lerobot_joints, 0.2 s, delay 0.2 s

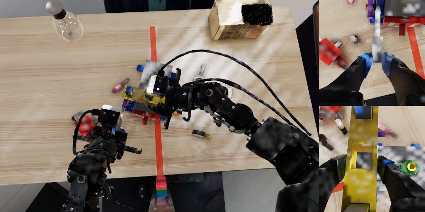R joints 44 32 -70 76 42 30 -20, 318 17 129, 21 73 -65, 96 -28 -1, 34. L joints 16 -12 13 126 -6 2 74, 231 108 140, 50 -13 -86, -27 -96 -2, 13. Camera 154 1 750, 22 -2 -98, -5 -100 1
{"right_j1.pos": 43.7, "right_j2.pos": 31.5, "right_j3.pos": -70.5, "right_j4.pos": 75.6, "right_j5.pos": 41.8, "right_j6.pos": 29.8, "right_j7.pos": -19.8, "right_grip.pos": 36, "left_j1.pos": 16.5, "left_j2.pos": -12.4, "left_j3.pos": 12.5, "left_j4.pos": 125.9, "left_j5.pos": -5.9, "left_j6.pos": 1.9, "left_j7.pos": 74.3, "left_grip.pos": 14}

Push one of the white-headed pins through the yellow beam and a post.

{"right_j1.pos": 43.7, "right_j2.pos": 31.5, "right_j3.pos": -70.5, "right_j4.pos": 75.6, "right_j5.pos": 41.8, "right_j6.pos": 29.8, "right_j7.pos": -19.8, "right_grip.pos": 0, "left_j1.pos": 14.0, "left_j2.pos": -12.0, "left_j3.pos": 13.8, "left_j4.pos": 123.5, "left_j5.pos": -6.1, "left_j6.pos": 2.1, "left_j7.pos": 73.7, "left_grip.pos": 0}
